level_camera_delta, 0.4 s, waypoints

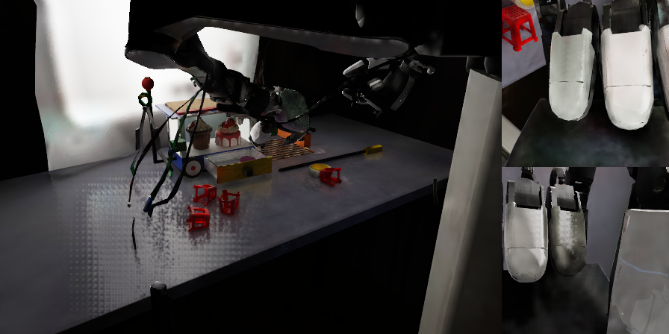R 237 199 1013, -79 1 61, 0 -100 1, 27, tips 41 96 68, 43 43 73, 27 74 5, 41 73 -7, 56 69 -19. L 54 324 930, -6 99 16, 95 0 31, 51, tips 32 -112 76, 36 -36 79, 19 -74 13, 33 -75 -3, 47 -74 -14. Camera 412, 0 38 92, 100 0 0

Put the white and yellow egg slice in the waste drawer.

R500500500500500500496t500501500 L559509502498510498516t500498500i500503501
